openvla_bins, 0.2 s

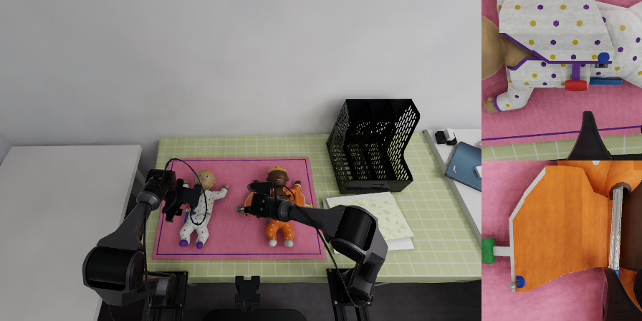R 98 184 909, 19 26 95, 98 -7 -18, 18. L -211 164 865, 2 51 86, -13 85 -51, 40. Camera 934, -2 -53 -85

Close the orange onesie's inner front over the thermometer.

127 128 128 128 128 128 59 128 128 128 128 128 128 103
